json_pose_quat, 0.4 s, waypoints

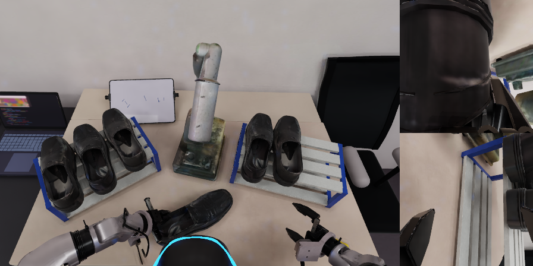R 223 -291 131, 75 51 -42, 52 -7 85, 86. L 245 78 103, 40 -57 -72, 87 49 10, 7. Camera 1 3 837, 61 -3 -79, -2 -100 2
{"right": {"position": [0.223, -0.291, 0.131], "rotation": [0.164, 0.519, 0.663, 0.514], "gripper": 0.086}, "left": {"position": [0.245, 0.078, 0.103], "rotation": [0.346, 0.485, 0.790, -0.147], "gripper": 0.007}}

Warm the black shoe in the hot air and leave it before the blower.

{"right": {"position": [0.223, -0.290, 0.131], "rotation": [0.164, 0.518, 0.663, 0.514]}, "left": {"position": [0.243, 0.080, 0.079], "rotation": [0.358, 0.456, 0.793, -0.186], "gripper": 0.000}}
